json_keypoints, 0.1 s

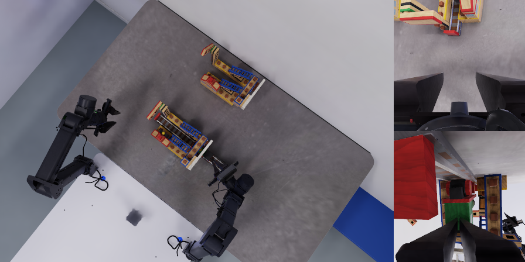R 376 -132 72, 24 94 -26, -96 26 5, 2. L 266 310 183, 45 -28 -85, -89 -11 -43, 45. Camera 296 -116 1526, 10 9 -99, 61 -79 -1
{"right": {"points": [347.9, -244.6, 102.8, 387.1, -135.1, 71.2, 365.5, -129.3, 72.4]}, "left": {"points": [212.9, 344.1, 284.7, 237.5, 306.4, 168.9, 295.4, 313.8, 196.8]}}

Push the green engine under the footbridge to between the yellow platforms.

{"right": {"points": [361.6, -223.9, 95.4, 388.4, -109.1, 70.9, 367.5, -106.0, 71.6]}, "left": {"points": [213.1, 344.1, 284.8, 237.5, 306.3, 168.9, 295.6, 313.9, 196.9]}}
